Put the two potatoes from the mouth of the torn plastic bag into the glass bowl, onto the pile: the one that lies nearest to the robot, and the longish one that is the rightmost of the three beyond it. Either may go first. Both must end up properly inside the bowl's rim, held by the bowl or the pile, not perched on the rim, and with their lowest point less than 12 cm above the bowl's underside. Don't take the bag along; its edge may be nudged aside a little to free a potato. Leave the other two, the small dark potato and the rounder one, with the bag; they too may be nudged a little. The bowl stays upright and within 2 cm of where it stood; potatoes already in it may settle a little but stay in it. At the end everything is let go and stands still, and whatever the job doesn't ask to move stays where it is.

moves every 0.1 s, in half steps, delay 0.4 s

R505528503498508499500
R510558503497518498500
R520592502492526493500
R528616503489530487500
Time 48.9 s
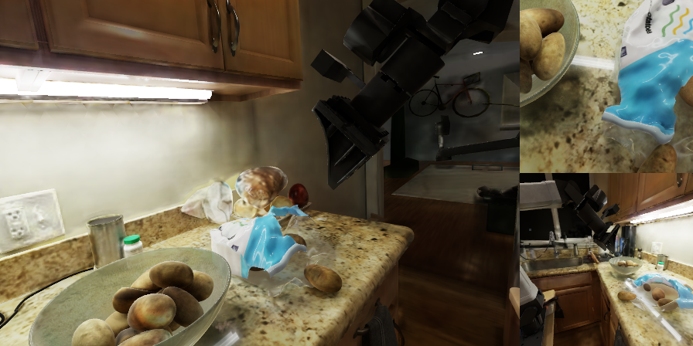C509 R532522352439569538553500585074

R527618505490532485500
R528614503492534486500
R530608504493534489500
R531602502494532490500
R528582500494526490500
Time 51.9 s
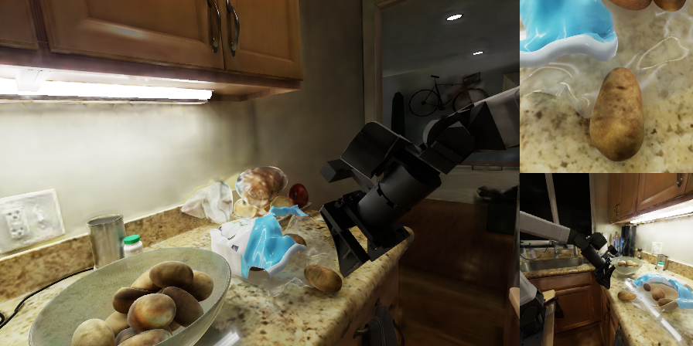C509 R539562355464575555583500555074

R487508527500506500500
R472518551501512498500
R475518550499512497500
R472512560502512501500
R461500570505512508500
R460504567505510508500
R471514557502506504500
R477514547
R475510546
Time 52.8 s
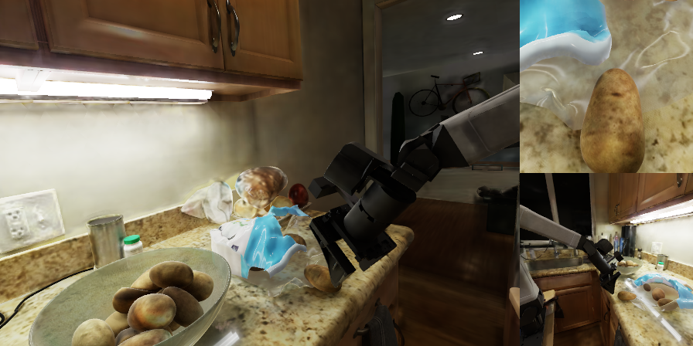C509 R537569359469577555585497552074

R474506540
R475506539
R477498531502496504500
R478494529502496504500
R478492529501496505500
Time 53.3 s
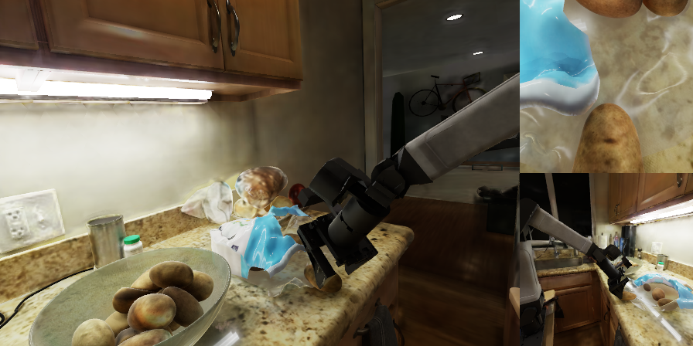C509 R532577369471576558588498547074

R477494531501496505500
R479492527501496505500
R479490525501496505500
R478490526501496505500
R478492529501498505500
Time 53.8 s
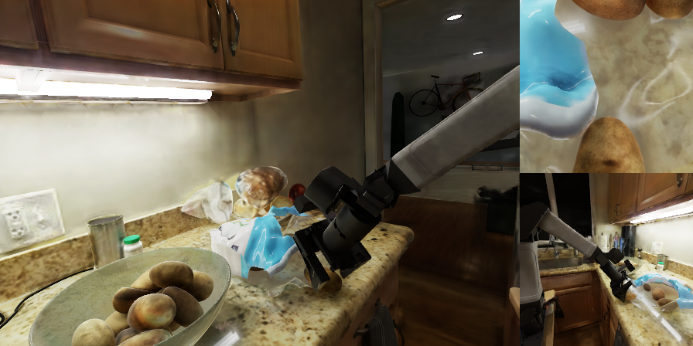C509 R530580372471576558588497547074

R479492527
R481488524502496504500
R483484520502496504500
R483482520503496506500
R483482520501498505500
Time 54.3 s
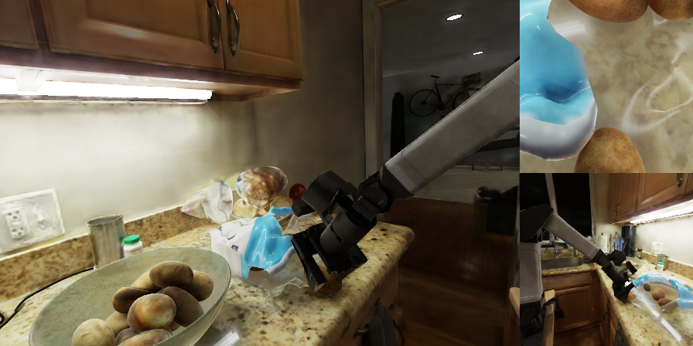C509 R529583374471577558588498547074

R484484519
R487488513
R494494506
hold
hold
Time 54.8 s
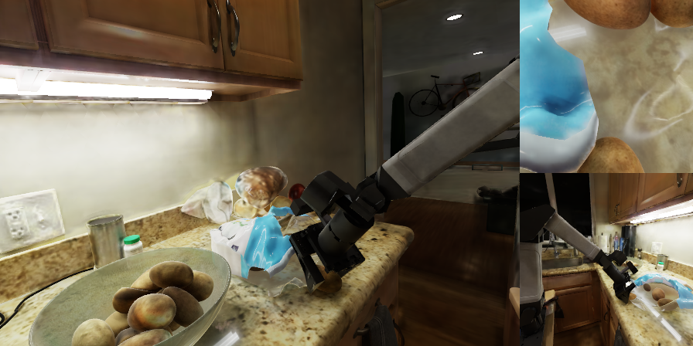C509 R528582375470576558588498548074

hold
hold
hold
R500498500502500501460
R500500500500500500460
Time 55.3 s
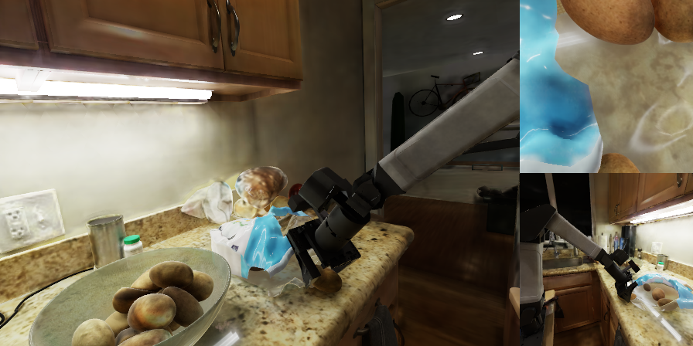C509 R527581377469575558587499548074

R501500498500500500460
R501500498500500500460
R501500498500500500460
R503500499500500500460
R506478490
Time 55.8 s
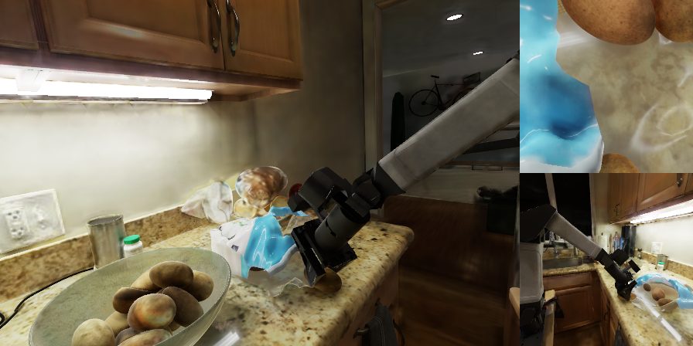C509 R527581377469575558587499549049

R512456479
R512416475502490501490
R504374481506480506490
R483336493510472515490
R474318496512468519490
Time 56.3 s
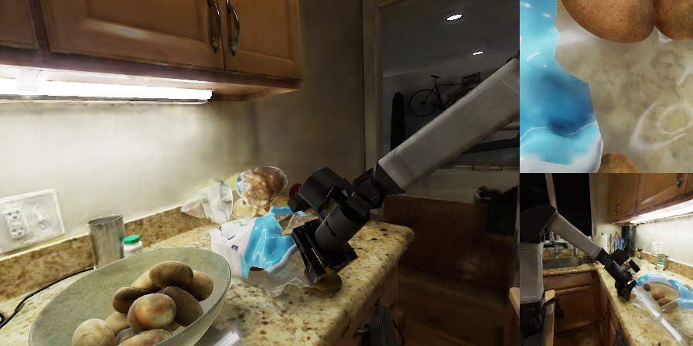C509 R528581376470577557587498549049

R459328483510464515490
R448346470507464511490
R431384459506464510490
R419418452506462510490
R418454450502462504490
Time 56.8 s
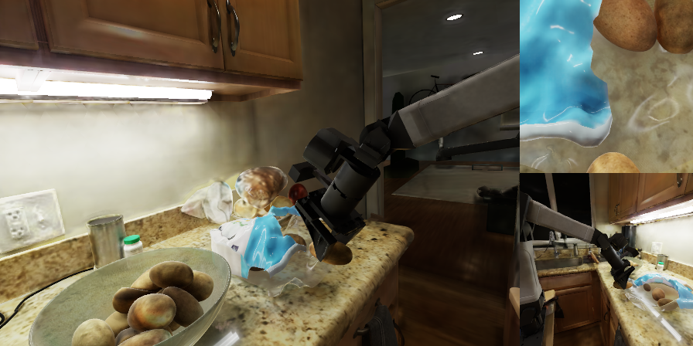C509 R530561371466580550581497559049

R424480448498468499490
R419484448500470500490
R417480449501472503490
R441480463502480504490
R442482464502482504490
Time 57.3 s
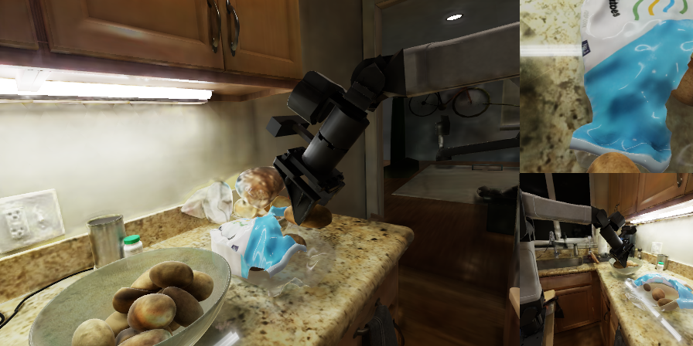C509 R519542365453576544568499574049

R437482461501482503490
R419482452501478503490
R440488460501484503490
R443488459501482503490
R438484459501482503490
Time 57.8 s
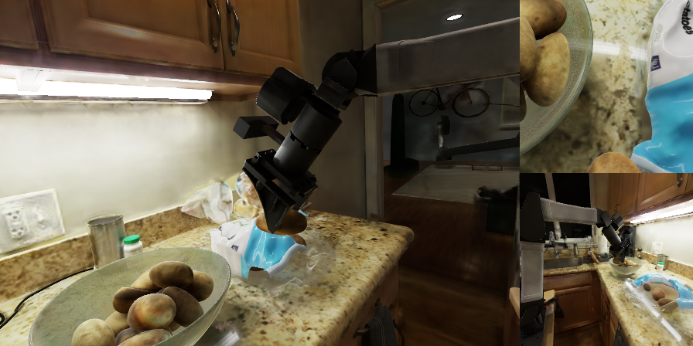C509 R505541357448578535555499584049

R428480457502480504490
R441486458502482504490
R452490463501484503490
R460490469501486503490
R458486473501488503490
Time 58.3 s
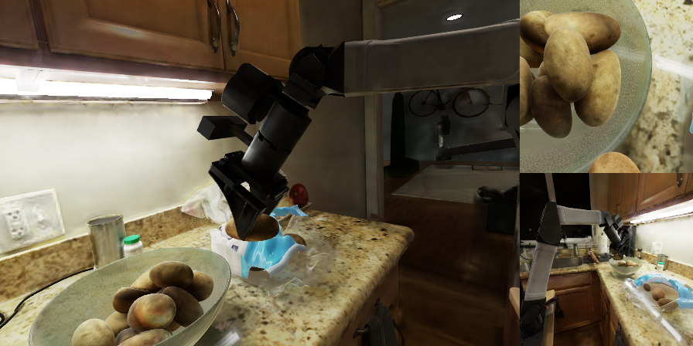C509 R492540350445578529545499589049

R463488472501488503490
R467490474501490503490
R473492475501490503490
R475492479501492503490
R477492480501492503490
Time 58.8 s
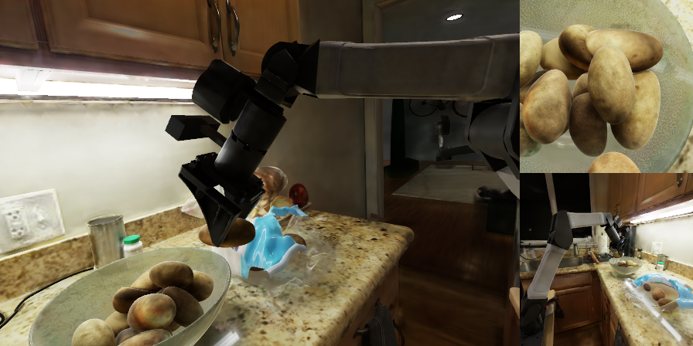C509 R484539345443579524538499593049

R478492478501492503490
R478492478501492503490
R483492481501492503490
R487494483501494503490
R492494486
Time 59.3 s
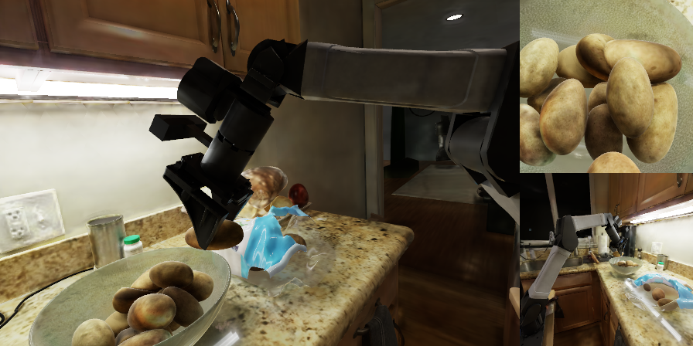C509 R480539343442579522535499594049

R494494487
R494494487
R492494486
R493496489
R495496492
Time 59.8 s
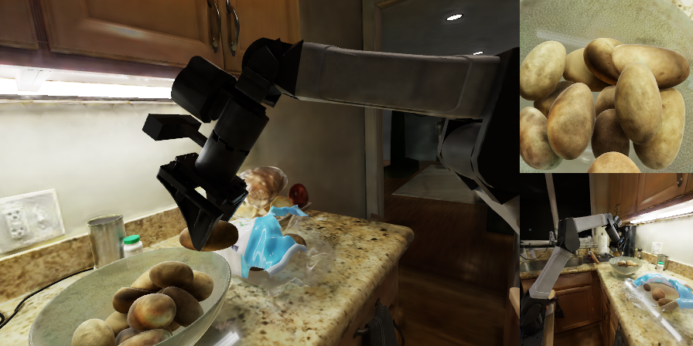C509 R478538342442578521533499595049

hold
hold
hold
hold
R471494502505504512490
R442486501511510525490
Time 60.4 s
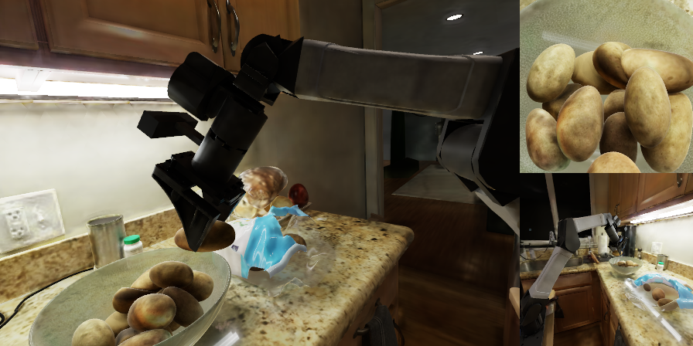C509 R477538340440578520531499595049

R447490499508510521490
R454506496509514517490
R444510504509518519490
R453514509509518517490
R453518509510520515490
R441518509509522519490
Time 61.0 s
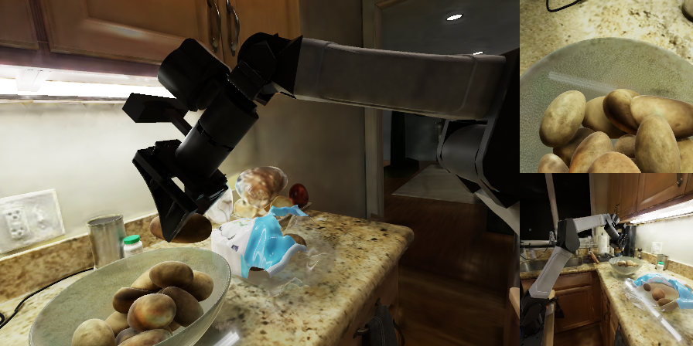C509 R468533339430567523531499595049

R452520511509520517490
R452528511509522517490
R445530514511524525490
R446556517509522517490
R456592516504516500490
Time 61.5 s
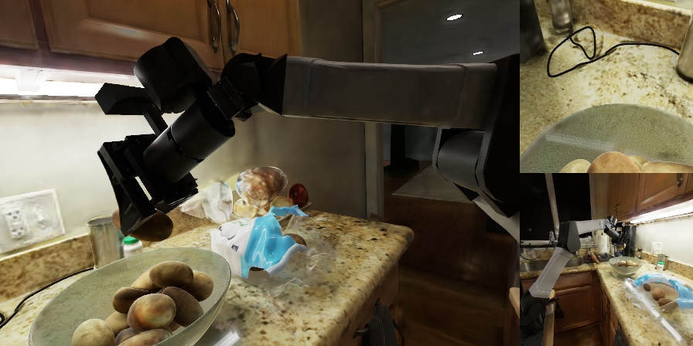C509 R453529339420549533537499593049

R459610518500512493490
R465610521500510493490
R470588519500510500490
R475558518500508504490
R490534517500508504490
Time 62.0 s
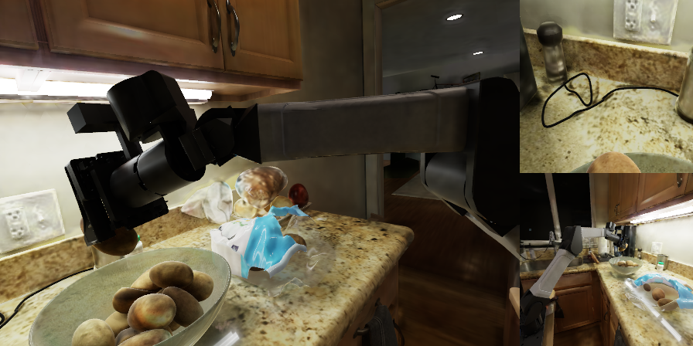C509 R442531339415534541544500590049

R493544517500508500490
R494554518499508497490
R494564518499508495490
R497554517499508495490
R498540515499506497490
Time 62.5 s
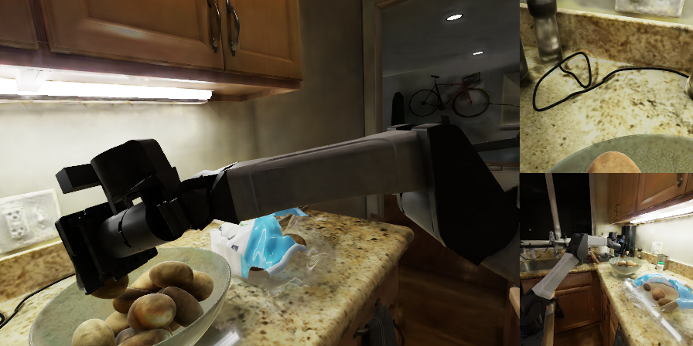C509 R434549341416534542545499589049

R497524517499506502490
R497514517500506504490
R499516513499506502490
R499528513498506499490
R499534513499506497490
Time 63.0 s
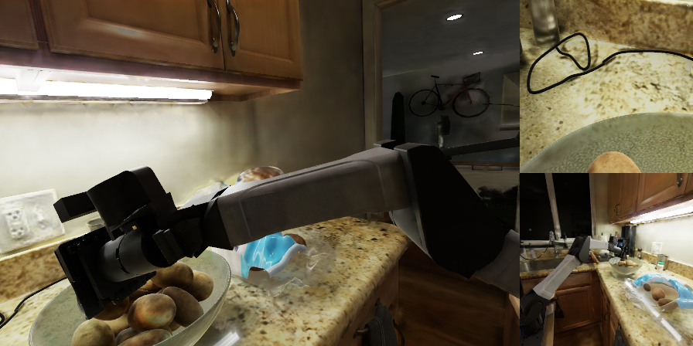C509 R432558341417537542545498589049

R498534515498506499490
R498520515499506502490
R499508513499506502490
R500510512
R500510512499506502490
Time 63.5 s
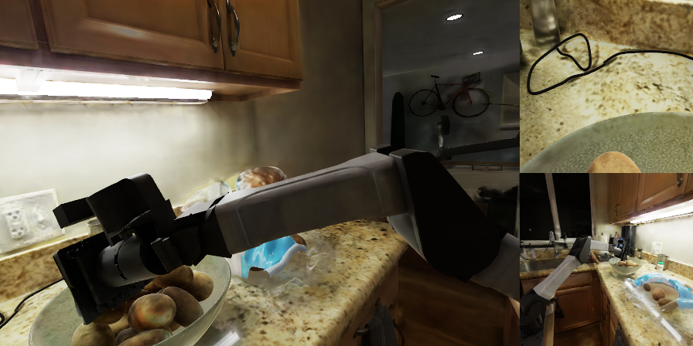C509 R431560341417536543545498589049

R502510513
R502510513
R503510511
R504510509
R503510506
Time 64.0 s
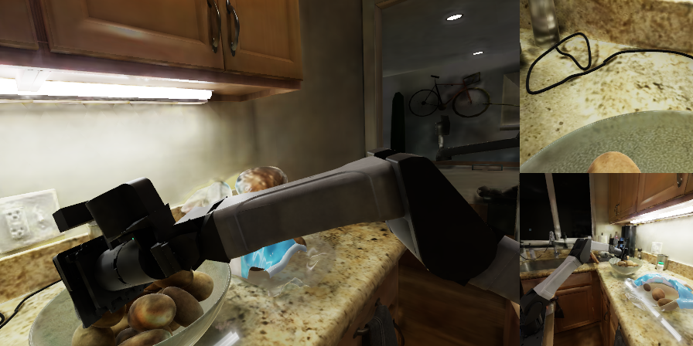C509 R431561341417536543545498589049

R505510508
R504510505
R504510505
R504510505
R503508502
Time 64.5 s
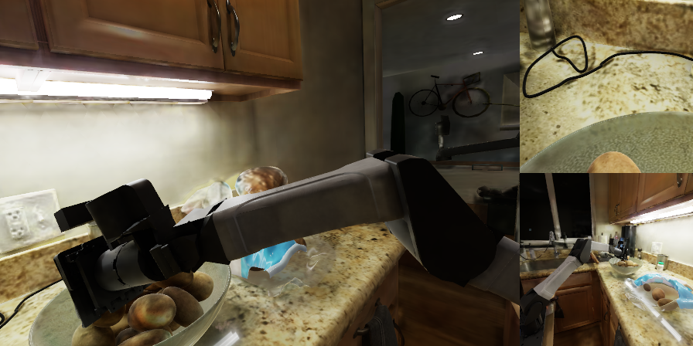C509 R431561342417535544547499588049

R503506499
R502506497
R501504494
R501504494
R501502494
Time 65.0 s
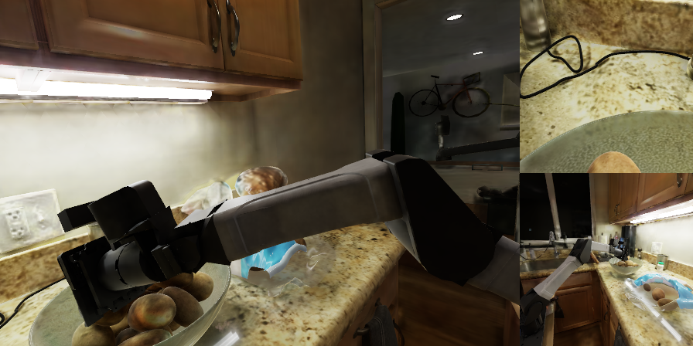C509 R431561343418535545548499588049

R500500493
R500500493
R499500495
R500500496
R499500497500498500518
R501500498500498500518
R501500498500498500517
R498492499
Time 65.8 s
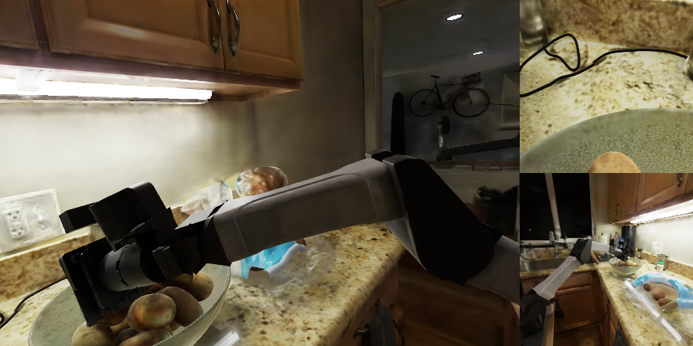C509 R431562343418535546548499587049

R499488502
R499486502
R499486502
R510462494
R520438489
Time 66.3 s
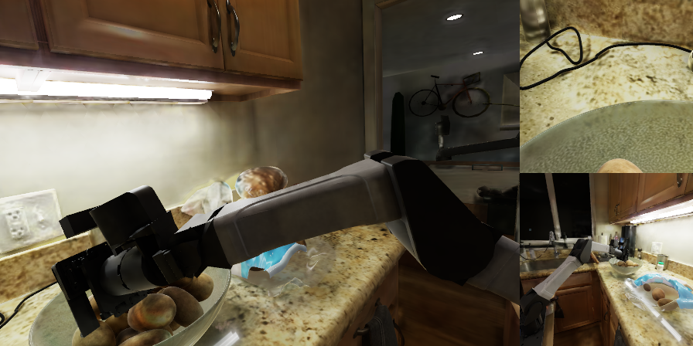C509 R431564343418537545547499588067

R541404485
R556366484501502505500
R567360493500504512500
R572374503500508516500
R571408509499510513500
R574452525495514509500
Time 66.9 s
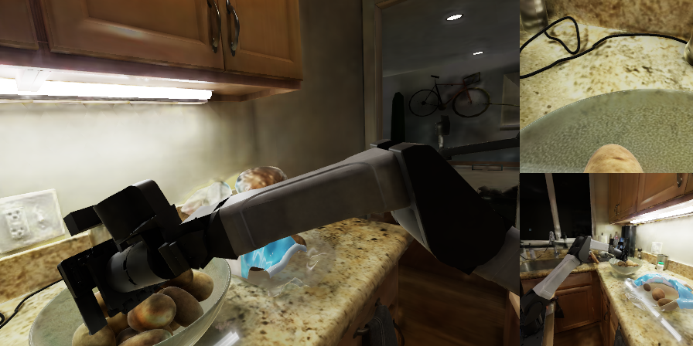C509 R435563342420540544547497588066

R576482536492518509500
R581492548490522508500
R585488557492524509500
R583476556493522512500
R581472552494522515500
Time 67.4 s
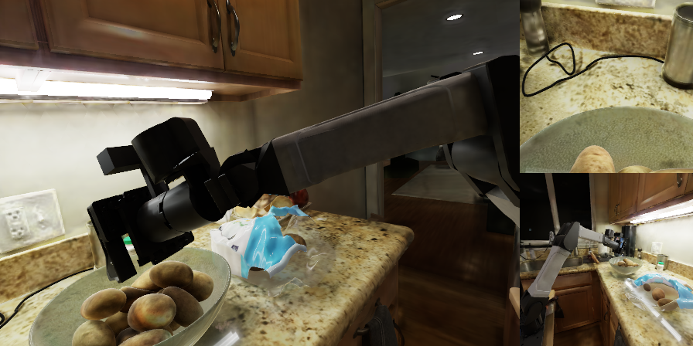C509 R450545341419538545549500587066

R580472549494520515500
R580478549493520512500
R580484549493520512500
R578486548493518512500
R579488547493518512500
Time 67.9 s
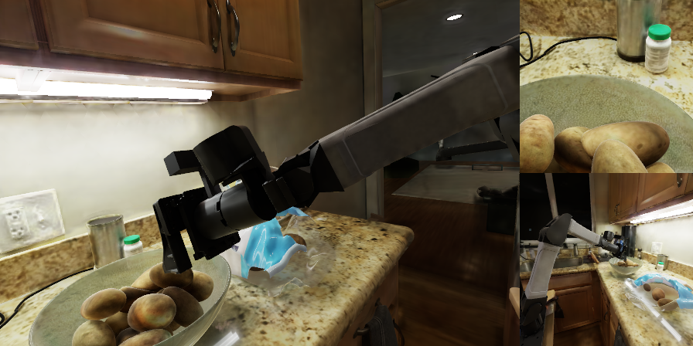C509 R467549349424539552558506581066

R577488543493516512500
R575486542493514512500
R574488539491514511500
R573488541493514512500
R572490540493514512500
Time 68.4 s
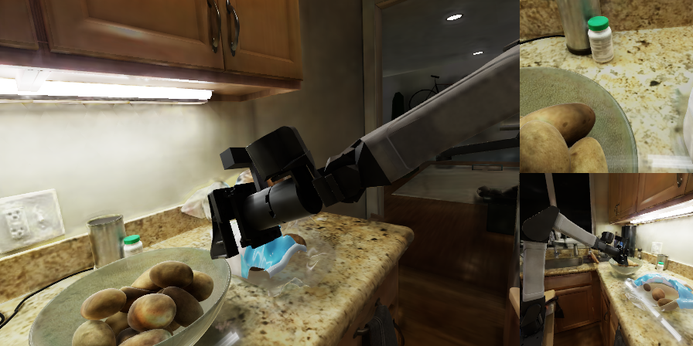C509 R482550358429539558566510574066

R574492539493512512500
R573494538493512512500
R573494538493512512500
R571494537493512512500
R571494537493512512500
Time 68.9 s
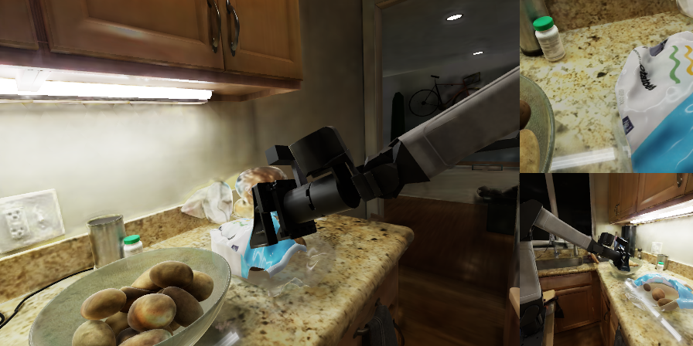C509 R501552367435540564574516565066

R571494537493512512500
R569496536493510512500
R569496533494510510500
R567502537491512511500
R562504537491514511500
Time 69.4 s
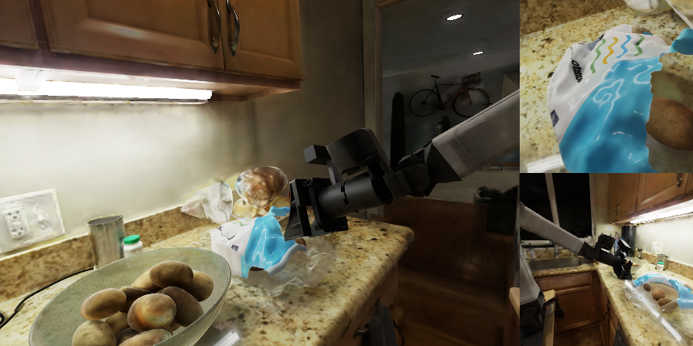C509 R518555376440542568580522556066

R554506534491514511500
R533502522495508509500
R516504521497506510500
R504508521499504509500
R503516523499504506500
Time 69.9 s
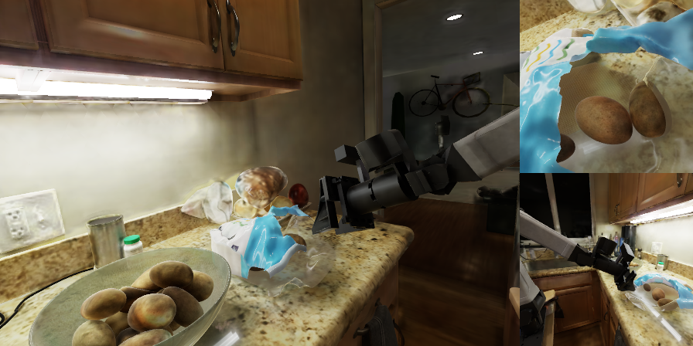C509 R533558384446544572584528546066

R504530521495504501500
R505534519493504500500
R504528516495504501500
R503522515495504501500
R503522515495504501500
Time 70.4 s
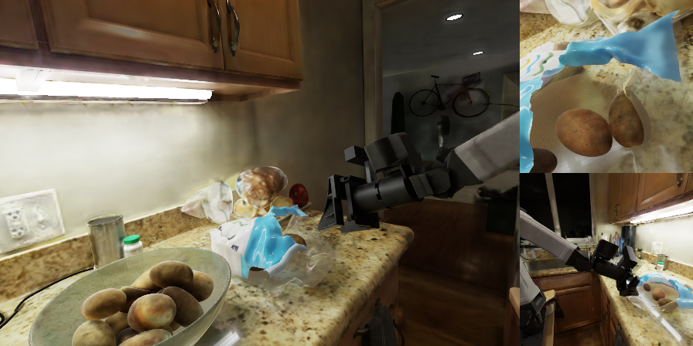C509 R537559388447542574584533542066

R503524518496506502500
R503518515
R504516509
R505514508
R503510506
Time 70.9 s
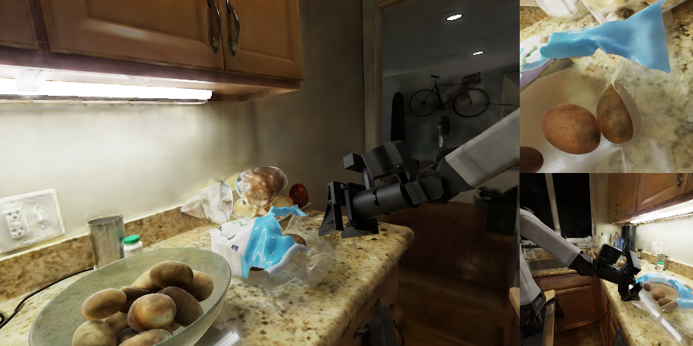C509 R537562391448543574585534540066

R503510506
R501508505
R502504504
R502500504
hold
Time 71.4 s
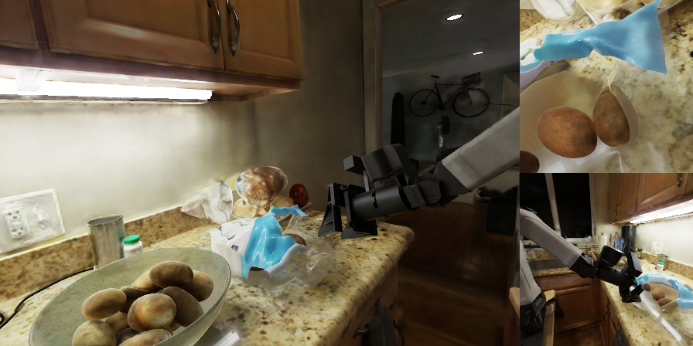C509 R537564391448543574585535539066

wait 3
R479506520500500500494
R459514538500500500494
R440514555
R429496565
R443474550509500505500
